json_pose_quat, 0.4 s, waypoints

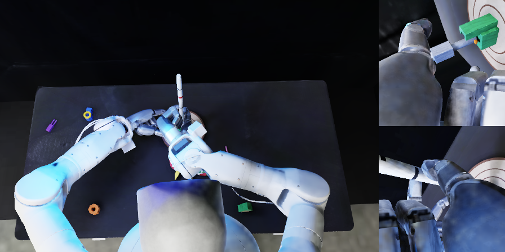R 521 22 222, 92 -31 -25, -33 -94 -4, 11, tips -42 -84 197, -42 -103 197, -26 -75 100, -5 -78 94, 13 -85 83. L 502 72 86, -25 -86 -45, 89 -2 -46, 78, tips -54 54 199, -55 144 199, -25 76 99, -4 79 94, 15 84 84. Camera 67 -8 1231, 36 0 -93, -1 -100 -1
{"right": {"position": [0.521, 0.022, 0.222], "rotation": [0.087, 0.778, -0.143, 0.606], "gripper": 0.011, "thumb": [-0.042, -0.084, 0.197], "index": [-0.042, -0.103, 0.197], "middle": [-0.026, -0.075, 0.100], "ring": [-0.005, -0.078, 0.094], "little": [0.013, -0.085, 0.083]}, "left": {"position": [0.502, 0.072, 0.086], "rotation": [0.191, 0.523, 0.673, -0.487], "gripper": 0.078, "thumb": [-0.054, 0.054, 0.199], "index": [-0.055, 0.144, 0.199], "middle": [-0.025, 0.076, 0.099], "ring": [-0.004, 0.079, 0.094], "little": [0.015, 0.084, 0.084]}}

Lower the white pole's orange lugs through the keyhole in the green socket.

{"right": {"position": [0.521, 0.022, 0.218], "rotation": [0.087, 0.778, -0.143, 0.605], "gripper": 0.000, "thumb": [-0.043, -0.084, 0.197]}, "left": {"position": [0.502, 0.071, 0.086], "gripper": 0.080, "thumb": [-0.054, 0.055, 0.199]}}
